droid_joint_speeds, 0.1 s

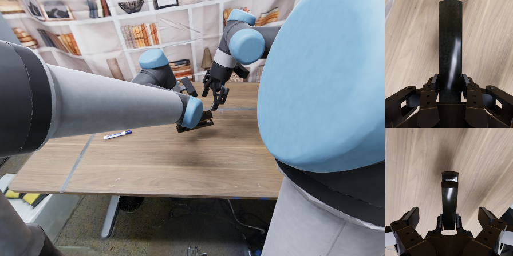R joints -179 -71 90 -103 -73 71, 578 -30 201, -10 29 -95, -94 -34 0, 85. L joints -208 -75 113 -141 -102 41, 545 58 128, 10 -29 -95, -94 -34 0, 31. Camera 28 17 633, 69 2 -73, 2 -100 -1

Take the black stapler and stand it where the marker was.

[0.02, 0.04, 0.13, -0.18, 0.00, 0.02, 0.15, 0.00, 0.00, 0.01, 0.00, 0.00, 0.00, 1.00]
